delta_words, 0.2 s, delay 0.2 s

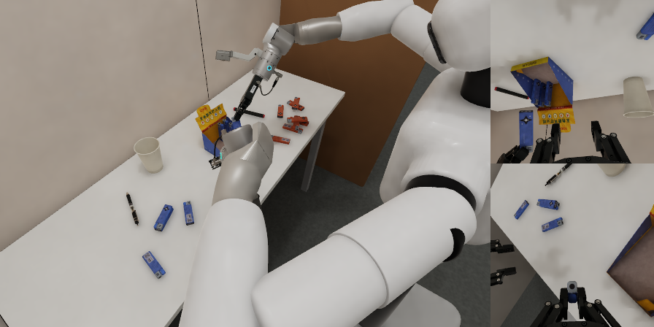R -32 537 686, -49 71 -51, -10 53 84, 12. L -67 560 526, -22 74 63, -90 10 -43, 39. Camera 750, -1 74 67, 100 1 0

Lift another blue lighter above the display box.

R left 4 away 11 tipaway 6 cw 8 tipleft 1 close 12 L left 39 down 20 near 42 tipnear 6 ccw 3 tipright 3 open 1
